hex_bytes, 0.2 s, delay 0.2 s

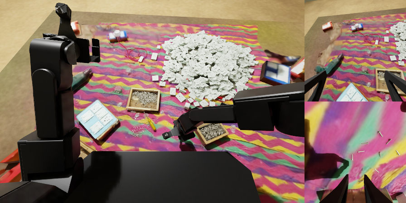R 142 690 198, -1 100 1, -36 -2 93, 25. L -240 305 386, -9 55 83, 99 15 1, 99. Base. Camera 751, 0 87 49, 100 1 0

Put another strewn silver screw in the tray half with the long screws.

84A7DA87580D8167CEBE680080080080080080001B800800800
